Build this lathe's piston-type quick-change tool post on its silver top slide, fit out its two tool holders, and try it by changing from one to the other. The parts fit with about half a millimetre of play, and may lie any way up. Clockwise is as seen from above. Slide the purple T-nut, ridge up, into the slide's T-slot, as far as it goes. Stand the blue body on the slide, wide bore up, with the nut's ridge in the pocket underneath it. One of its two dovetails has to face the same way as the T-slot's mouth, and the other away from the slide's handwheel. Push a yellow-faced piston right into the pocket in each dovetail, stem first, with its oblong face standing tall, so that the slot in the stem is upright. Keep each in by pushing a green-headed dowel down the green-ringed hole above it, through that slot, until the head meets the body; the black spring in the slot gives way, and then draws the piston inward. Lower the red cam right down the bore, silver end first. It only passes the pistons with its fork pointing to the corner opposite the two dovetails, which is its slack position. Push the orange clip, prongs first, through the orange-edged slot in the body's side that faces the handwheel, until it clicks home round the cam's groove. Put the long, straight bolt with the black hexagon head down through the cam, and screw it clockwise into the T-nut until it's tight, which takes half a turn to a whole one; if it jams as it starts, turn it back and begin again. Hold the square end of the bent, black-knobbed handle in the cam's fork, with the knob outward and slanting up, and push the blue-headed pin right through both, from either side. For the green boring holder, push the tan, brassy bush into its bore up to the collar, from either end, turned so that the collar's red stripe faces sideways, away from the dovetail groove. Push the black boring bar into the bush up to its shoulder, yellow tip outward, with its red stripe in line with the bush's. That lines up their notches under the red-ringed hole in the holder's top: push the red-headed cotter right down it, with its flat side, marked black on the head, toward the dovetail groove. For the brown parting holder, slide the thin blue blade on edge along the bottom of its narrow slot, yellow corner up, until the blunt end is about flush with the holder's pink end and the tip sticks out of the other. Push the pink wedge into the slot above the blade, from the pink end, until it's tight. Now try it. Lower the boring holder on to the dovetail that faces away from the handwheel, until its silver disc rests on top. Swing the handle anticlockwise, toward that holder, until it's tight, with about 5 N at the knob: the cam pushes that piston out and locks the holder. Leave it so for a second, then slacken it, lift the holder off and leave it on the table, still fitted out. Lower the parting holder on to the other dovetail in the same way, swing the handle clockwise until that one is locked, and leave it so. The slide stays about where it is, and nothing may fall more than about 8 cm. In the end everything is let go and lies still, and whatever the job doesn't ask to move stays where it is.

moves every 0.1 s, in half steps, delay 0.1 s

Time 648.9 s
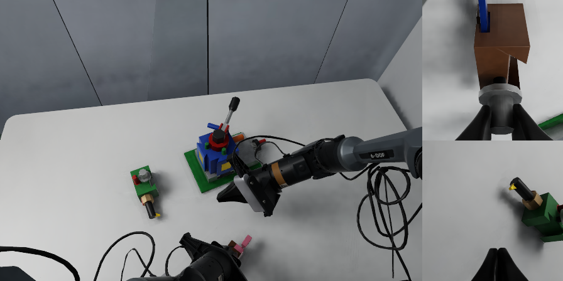C556 R507658310419557490446432549000 L513661281535583543421502562017

L496502499
L496502499
L496502499
L496502499
L496502499
L496502499
L496502499
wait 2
L496502499500500500514
L496502499500500500512
L495494493500500500510
L499480492
L494462483
